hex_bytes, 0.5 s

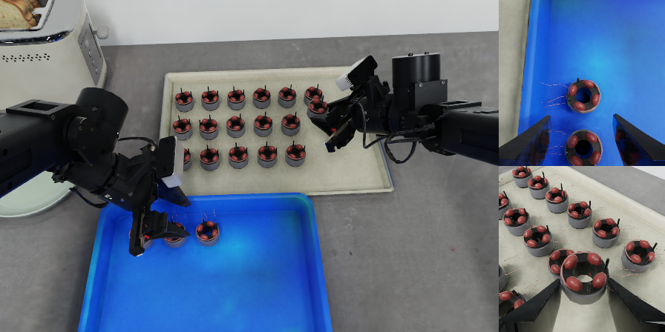R 126 544 503, -63 55 55, 66 2 75, 35. L -97 543 300, 60 80 0, 5 -4 -100, 48. Camera 604, 0 81 59, 100 0 0

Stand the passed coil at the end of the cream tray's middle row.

7FB85580B7A07F4838C637DA8257FD8138057F5732
